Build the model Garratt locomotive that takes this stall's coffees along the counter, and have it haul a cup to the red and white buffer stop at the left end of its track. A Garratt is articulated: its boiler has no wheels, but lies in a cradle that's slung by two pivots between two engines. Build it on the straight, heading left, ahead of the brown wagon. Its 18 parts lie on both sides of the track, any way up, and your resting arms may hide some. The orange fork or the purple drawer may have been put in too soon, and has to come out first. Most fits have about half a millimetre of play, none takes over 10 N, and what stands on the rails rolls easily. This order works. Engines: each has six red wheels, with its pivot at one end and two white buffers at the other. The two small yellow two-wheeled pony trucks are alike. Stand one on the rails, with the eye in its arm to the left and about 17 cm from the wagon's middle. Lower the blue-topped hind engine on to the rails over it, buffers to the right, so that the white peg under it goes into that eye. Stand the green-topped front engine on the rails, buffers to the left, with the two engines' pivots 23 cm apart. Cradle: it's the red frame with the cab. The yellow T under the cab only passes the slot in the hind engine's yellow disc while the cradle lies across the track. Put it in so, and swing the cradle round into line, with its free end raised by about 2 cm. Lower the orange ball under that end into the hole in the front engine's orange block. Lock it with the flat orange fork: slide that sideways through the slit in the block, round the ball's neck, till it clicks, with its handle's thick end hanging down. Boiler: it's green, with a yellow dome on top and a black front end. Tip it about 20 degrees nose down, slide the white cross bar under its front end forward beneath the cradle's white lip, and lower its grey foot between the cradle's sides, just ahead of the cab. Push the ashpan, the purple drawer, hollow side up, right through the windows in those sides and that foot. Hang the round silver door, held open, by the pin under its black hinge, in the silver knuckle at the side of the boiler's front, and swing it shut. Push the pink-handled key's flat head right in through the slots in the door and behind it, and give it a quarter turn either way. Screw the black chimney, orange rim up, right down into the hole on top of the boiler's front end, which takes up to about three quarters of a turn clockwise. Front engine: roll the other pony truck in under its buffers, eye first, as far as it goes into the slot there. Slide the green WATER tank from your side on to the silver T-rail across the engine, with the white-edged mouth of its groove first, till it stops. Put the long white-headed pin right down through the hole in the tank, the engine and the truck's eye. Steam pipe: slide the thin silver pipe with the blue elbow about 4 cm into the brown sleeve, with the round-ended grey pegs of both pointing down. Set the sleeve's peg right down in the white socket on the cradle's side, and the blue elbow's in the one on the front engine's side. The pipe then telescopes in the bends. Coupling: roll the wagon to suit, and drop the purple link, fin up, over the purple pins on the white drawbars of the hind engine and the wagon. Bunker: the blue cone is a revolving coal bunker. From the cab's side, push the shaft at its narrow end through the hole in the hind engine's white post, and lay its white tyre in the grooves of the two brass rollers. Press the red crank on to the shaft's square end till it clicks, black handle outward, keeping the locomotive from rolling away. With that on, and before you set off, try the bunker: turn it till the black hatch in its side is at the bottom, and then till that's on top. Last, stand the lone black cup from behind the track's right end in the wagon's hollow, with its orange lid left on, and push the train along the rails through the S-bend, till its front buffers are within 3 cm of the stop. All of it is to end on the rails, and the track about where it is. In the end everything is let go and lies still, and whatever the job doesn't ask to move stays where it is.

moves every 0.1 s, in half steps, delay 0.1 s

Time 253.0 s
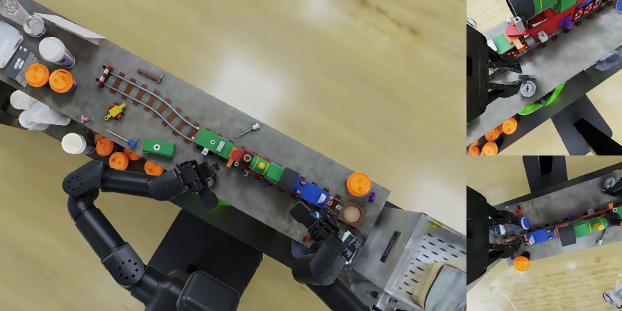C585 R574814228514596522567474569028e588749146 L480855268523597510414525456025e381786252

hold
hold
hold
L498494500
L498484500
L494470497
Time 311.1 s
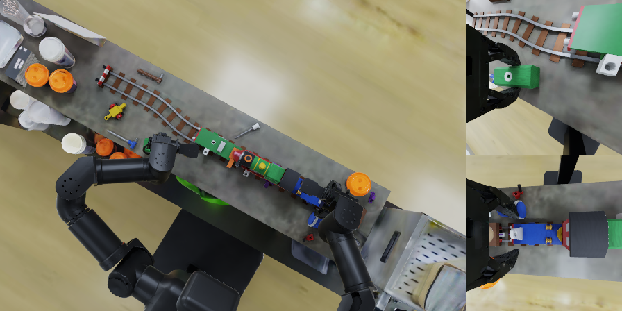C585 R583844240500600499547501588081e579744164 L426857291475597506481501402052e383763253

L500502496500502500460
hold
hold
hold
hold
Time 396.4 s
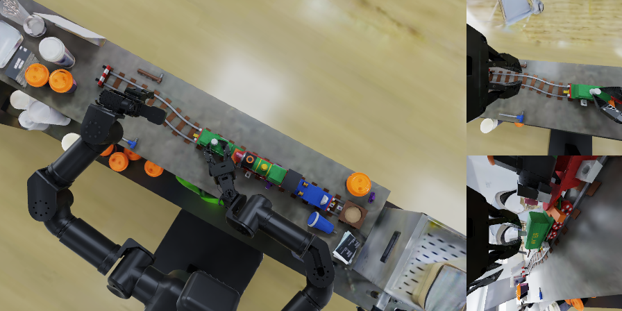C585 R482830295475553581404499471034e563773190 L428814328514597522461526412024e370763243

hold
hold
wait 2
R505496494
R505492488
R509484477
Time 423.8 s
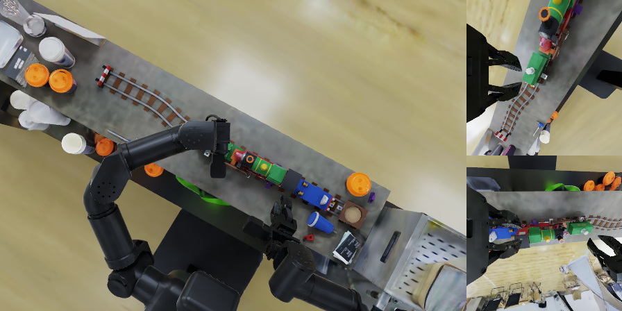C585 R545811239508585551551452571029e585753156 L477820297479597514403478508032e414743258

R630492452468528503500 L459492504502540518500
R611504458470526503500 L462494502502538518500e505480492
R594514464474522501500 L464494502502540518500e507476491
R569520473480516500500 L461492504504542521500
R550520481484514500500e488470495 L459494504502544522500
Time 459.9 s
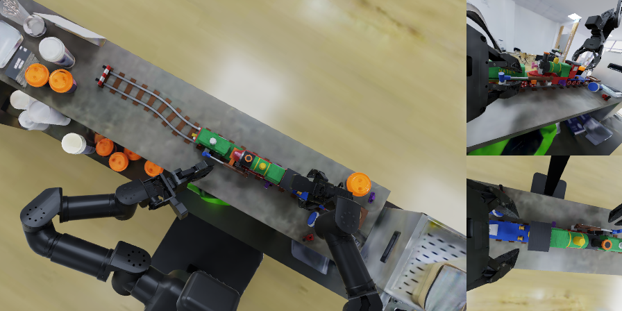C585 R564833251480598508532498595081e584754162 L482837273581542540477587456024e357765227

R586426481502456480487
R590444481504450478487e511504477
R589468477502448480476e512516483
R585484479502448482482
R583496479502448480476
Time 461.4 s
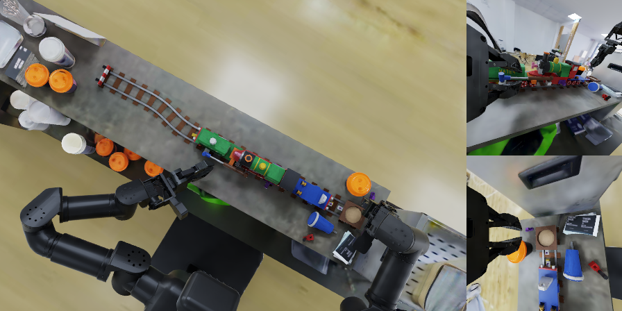C585 R624832236522596515414512550019e585760163 L482837273581542540477587456024e357765227

R528564503500482498500
R521550508500490496500
R519544508498492498500
R517538510498494498500e490500519
R515534512498494498500
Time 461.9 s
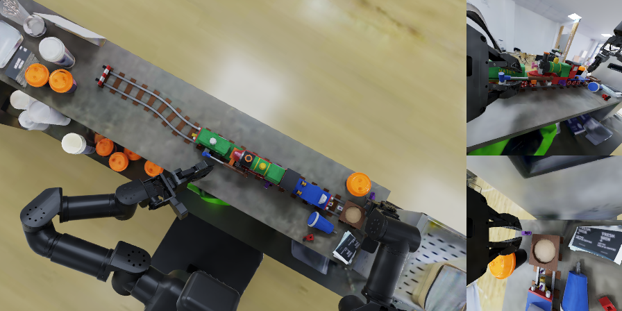C585 R632845237523595519409514539019e585765163 L482837273581542540477587456024e357765227

R512516503
R506504499
hold
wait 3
R506512505
R509522507
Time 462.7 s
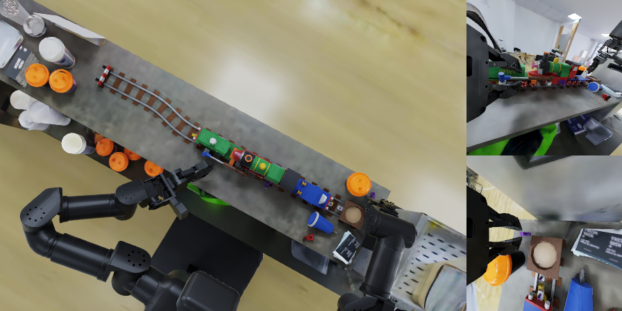C585 R634848238523595519408515537019e584765165 L482837273581542540477587456024e357765227

R508528505
R504520502
R502516502
R502514502
R502516502
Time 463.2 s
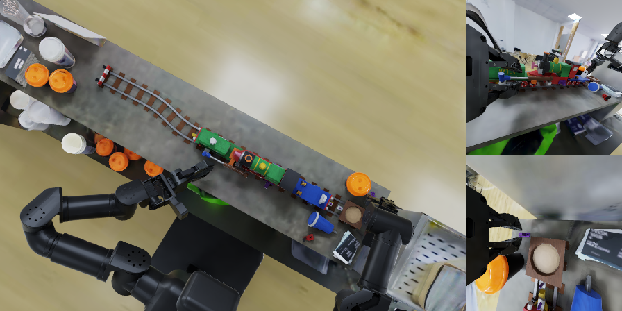C585 R635853240523595519408515537019e583767168 L482837273581542540477587456024e357765227

R502516500
R502516502
R502516500
R502512500
R500506500500502500481
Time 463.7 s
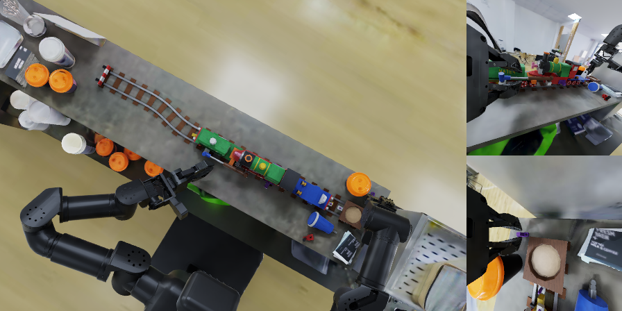C585 R636856240523595519408515537019e582768169 L482837273581542540477587456024e357765227

R500502500500502500481
R498502500500500500487
R498502500500500500491
R498502500500500500491
R498502500500500502491
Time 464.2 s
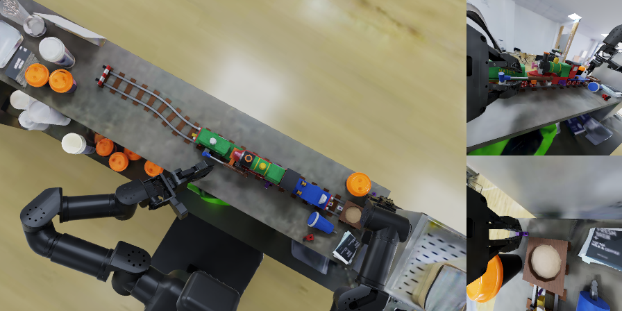C585 R636856240524595519409515538010e582769169 L482837273581542540477587456024e357765227

hold
hold
hold
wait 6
R500484498
R500464498
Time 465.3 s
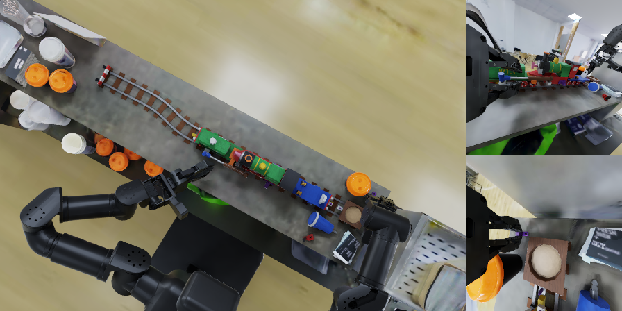C585 R636856240523596519409514538010e582768170 L482837273581542540477587456024e357765227

R504444504
R503438508
R503438508
R505438507
R505436507
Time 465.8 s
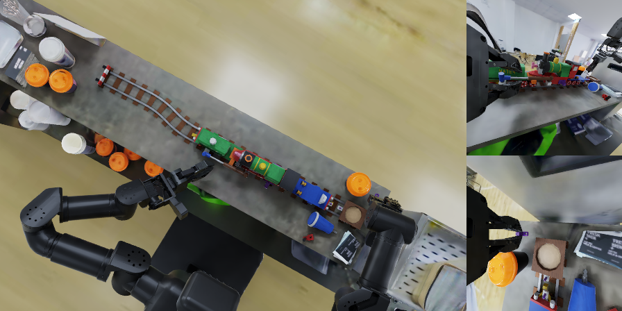C585 R635845240522596518408514538010e581763170 L482837273581542540477587456024e357765227

R505438507
R503436506502502498490
R502436504
R499434506504506498490e483460508
R500432504504508498490
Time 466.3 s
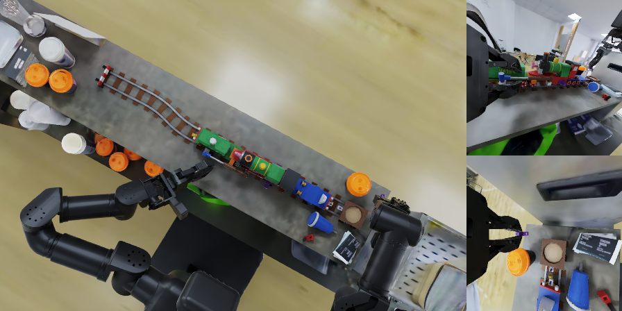C585 R634831240522596518409513539010e578756172 L482837273581542540477587456024e357765227

R500446498502520498490
R484468500502530502490
R468488503503538506490
R462496500505544509490e485524527
R458500498502552514491e460532554
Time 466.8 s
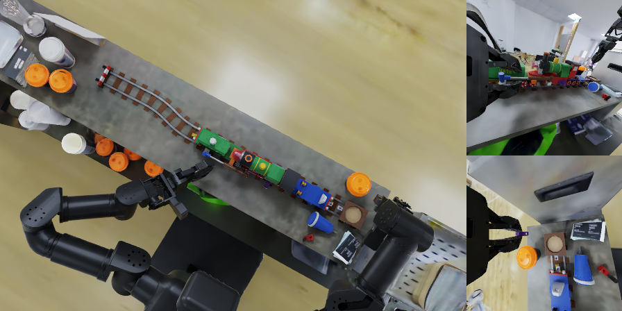C585 R630823239523596514420511558010e573753178 L482837273581542540477587456024e357765227

R485498490497540506491e461526548
R482504502501520506491e475516531
R494504503
hold
hold
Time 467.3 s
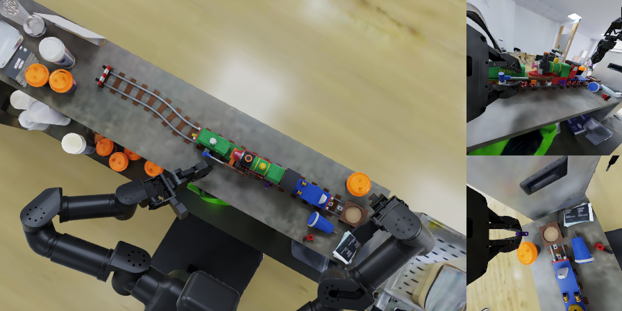C585 R626823238521597509432508573010e568757184 L482837273581542540477587456024e357765227

hold
hold
hold
hold
hold
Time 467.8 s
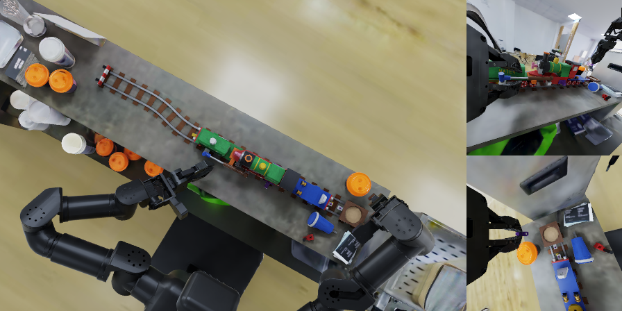C585 R626823238521597509432508573010e569757184 L482837273581542540477587456024e357765227

hold
hold
hold
hold
R500456498504514502490
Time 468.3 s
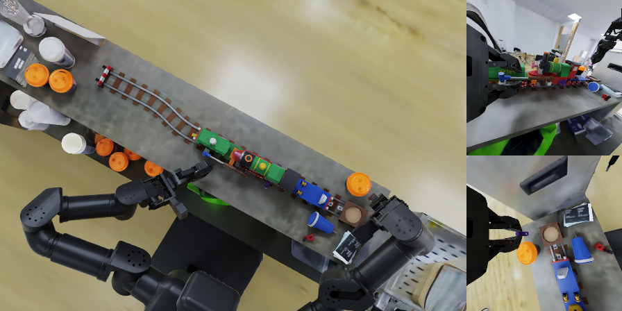C585 R626823238521597509432508573010e569757183 L482837273581542540477587456024e357765227

R497416494508524505490
R493394491513532509490
R489392489513536511490
R477416486515536512491
R471442487515532510491
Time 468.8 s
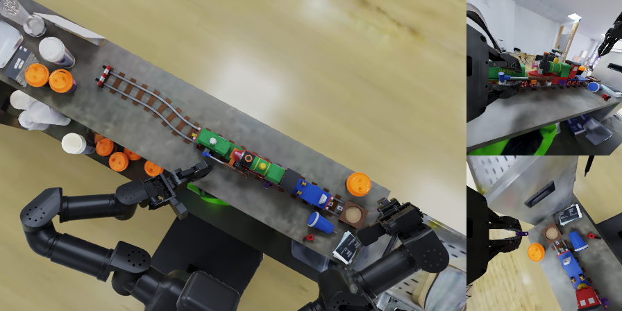C585 R626805234520598509450503586010e567751183 L482837273581542540477587456024e357765227

R480466480508526503491
R486484484506516503491
R490494485502510500491
R491496487502510500491
R491494491504508502491
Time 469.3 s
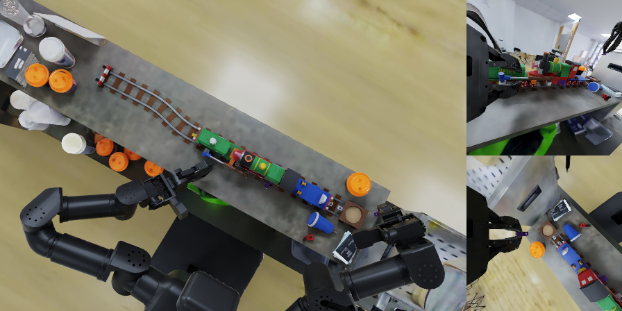C585 R621800230518598510466496594010e555743189 L482837273581542540477587456024e357765227

R491494493504506502491
R491496493504508502490
R490494495504506500490
R496496496
R498492502
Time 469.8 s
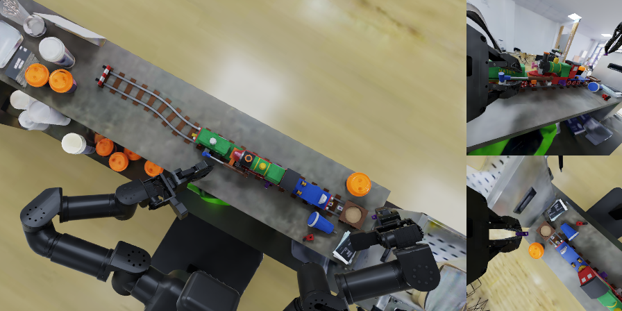C585 R620800227518598511470494595010e551740189 L482837273581542540477587456024e357765227

R498496502
hold
hold
hold
hold
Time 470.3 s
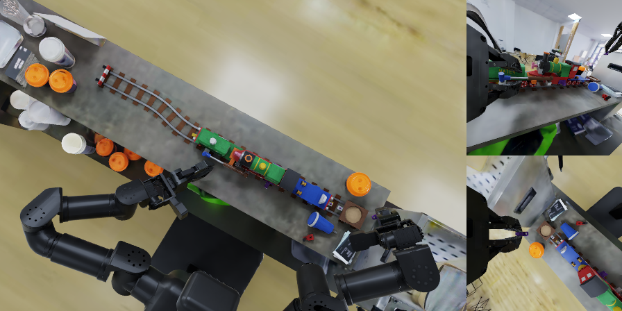C585 R620799228518598512470494595010e550739189 L482837273581542540477587456024e357765227

hold
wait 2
R504498502e502500498
R511494509502504498490e504500498
R522486518505506494490e508502497
R533478528505506490490e513506495
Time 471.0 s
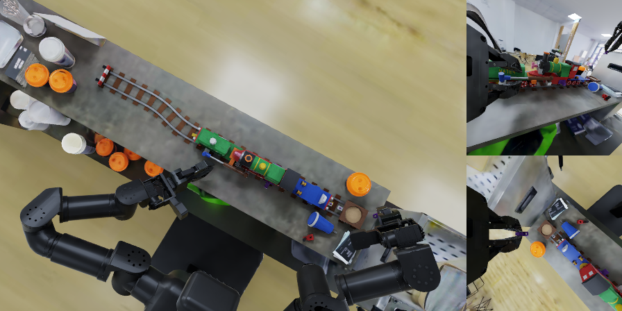C585 R621798229519597512472493596010e551738189 L482837273581542540477587456024e357765227

R542472537507508489490e519508494
R548468541507512489490e521510492
R549464546509512487490e525510491
R547460551511512487490e525512491
R542458557511514487490e527514489
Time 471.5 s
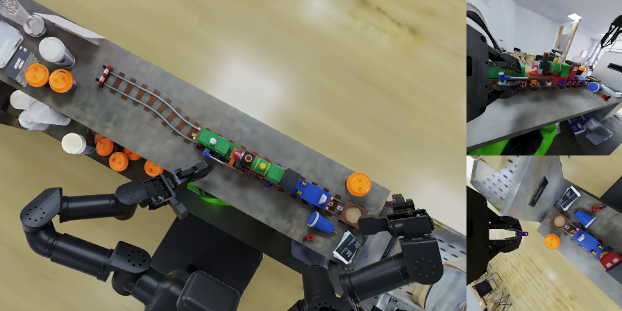C585 R631789240530594518480488597010e555740187 L482837273581542540477587456024e357765227

R536462556511514489490e532516487
R526466559513514493490e532516485
R518472554511514495490e536518482
R506480553510514497491e534518482
R495492550508514501490e532518481
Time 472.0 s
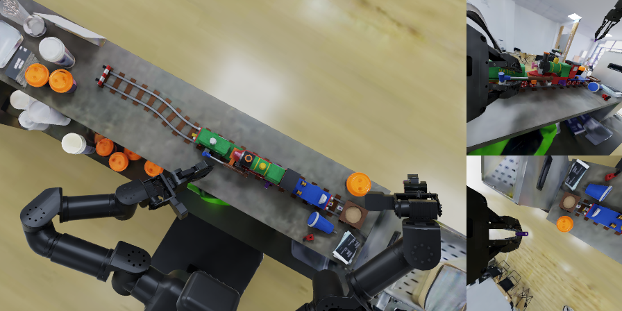C585 R638779256539589524493477597010e562744184 L482837273581542540477587456024e357765227

R481504546508514505491e535520478
R470518539507512509491e535520478
R447532543510512519490e539524474
R435544539510512523490e542520466
R449566503494520517490e540514462
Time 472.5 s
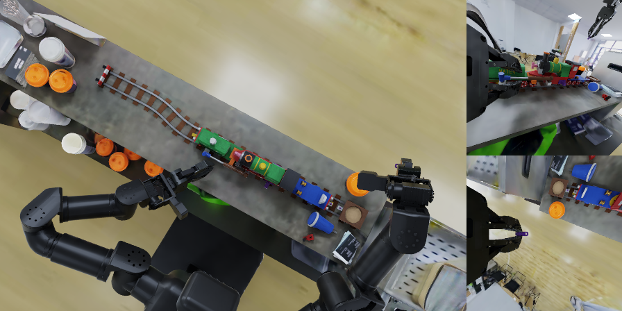C585 R630779268535589529505468595010e568749181 L482837273581542540477587456024e357765227

R445588484486520519490e538518466
R442584476484514516490e531520471
R436574475488512519490e527518475
R433576469488512519491e525518474
R436576461486512519490e523518476
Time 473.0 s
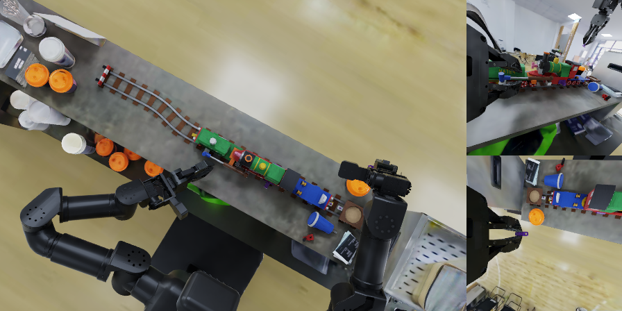C585 R614796265523596517524478594010e576752174 L482837273581542540477587456024e357765227

R436574455484512518491e520516478
R441568451484512516491e516514482
R447560452484510514491e516512482
R457550455487508513491e512512485
R464542462489506511491e509510487
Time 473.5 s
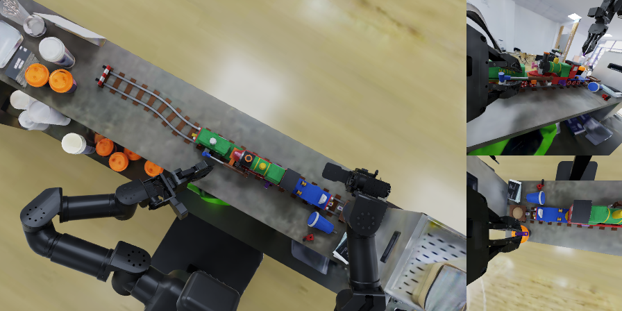C585 R599812255510599504536493593010e580756169 L482837273581542540477587456024e357765227

R473532469491504509491e507508491
R486520480493502505491e505504494
R495510489e502502498
R499506494
R498504496
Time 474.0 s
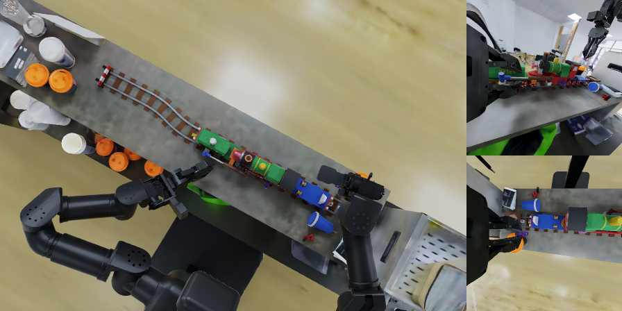C585 R594817251505600499539499592010e581757167 L482837273581542540477587456024e357765227

R500504496
R500504496
R500504496
R501504494
R500504496
R500504496
R500504496
R500504496
R500504496
R498504498
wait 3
R501514488
R504526478500502500490
R512544463
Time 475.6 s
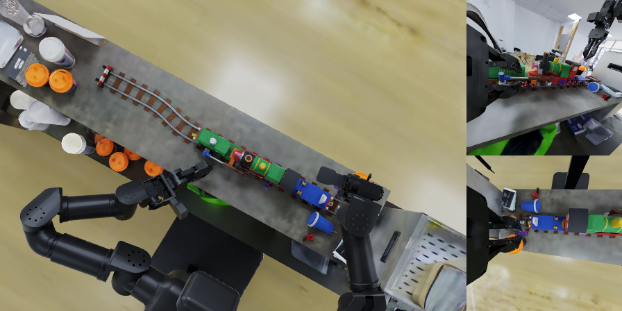C585 R594819249504600498539500592010e582757166 L482837273581542540477587456024e357765227

R513554455502504500490
R513560449e523506450
R513560449502504500490e521504452
R517552452
R515552453500504498490
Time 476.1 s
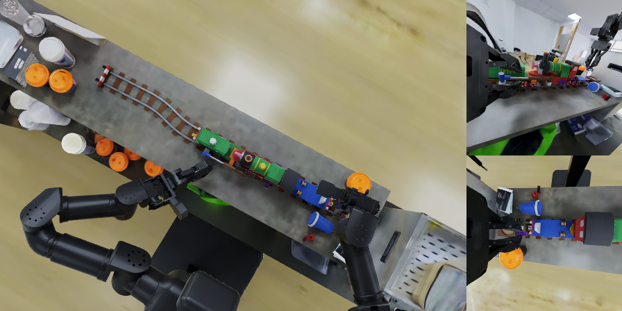C585 R597833238504600500542498591010e588761155 L482837273581542540477587456024e357765227

R510546461
R507538469500502500490
R508518485
R505506492
hold
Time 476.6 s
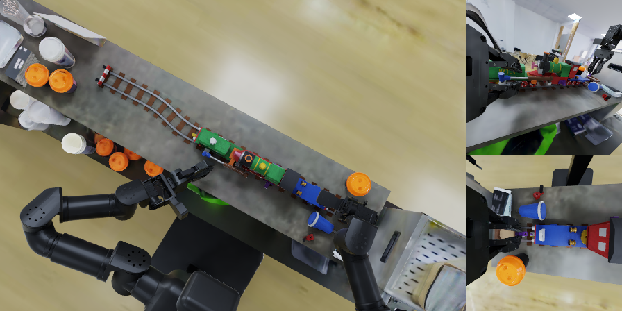C585 R598841231504600500543499590010e590763149 L482837273581542540477587456024e357765227

hold
R504498502
R504498502
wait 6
R500506504504494500490
R499510506506488501490
R498514500502492502490
R498512498
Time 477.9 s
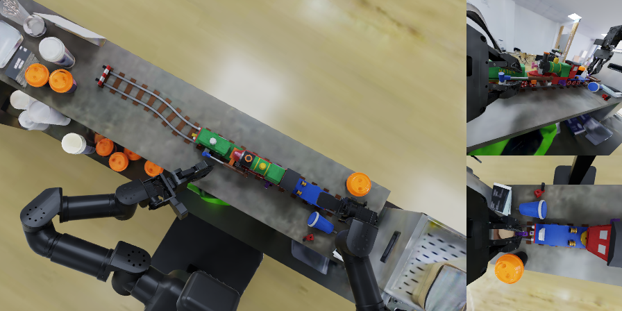C585 R599842232505600502539496592010e591764147 L482837273581542540477587456024e357765227

R498510500
R498510500
R494508501
R490504503
R487502505
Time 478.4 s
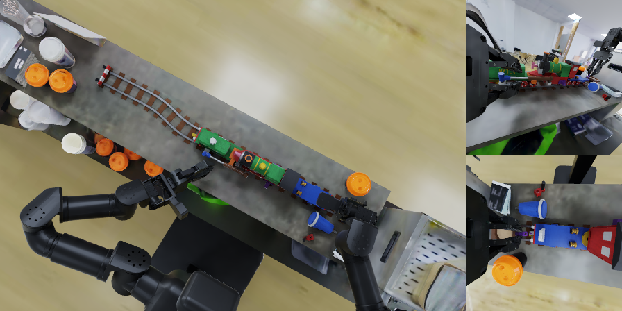C585 R599843232504600502539496592010e591765148 L482837273581542540477587456024e357765227

R485502504
R487504505495500489490
R490506503490500477490
R486506502489496473490
R486506502487496474490
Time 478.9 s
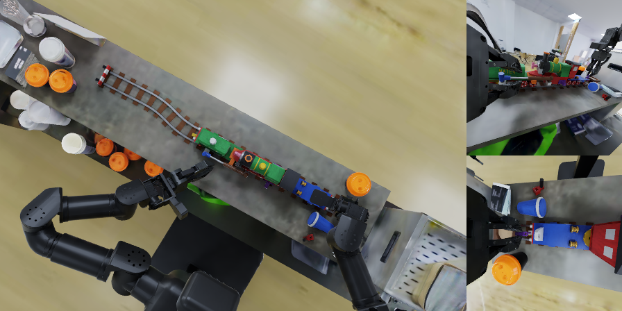C585 R598844233517598498539495592010e589764152 L482837273581542540477587456024e357765227

R490510501492498485490
R490514501496496496490
R494516497
R496520496
R496520496
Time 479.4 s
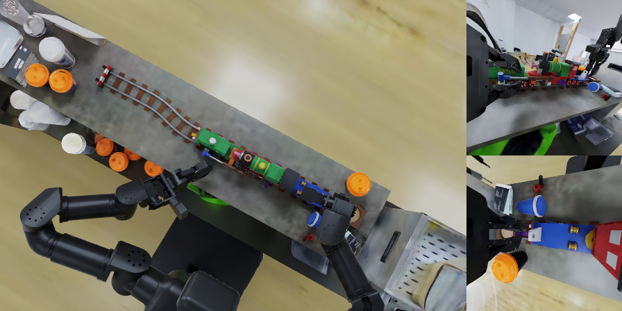C585 R597844234524597496538494592010e588762157 L482837273581542540477587456024e357765227

R495518493
R495518493
R495516493
R493516493
R493516493
R493516493
R493516493
R493516493
R493516493
R493516493
R493516493
R493516493
R493516493
R493516493
R494508495
R496502496498500500491
R498496498
R500490500500500500490
R500486498505504513490
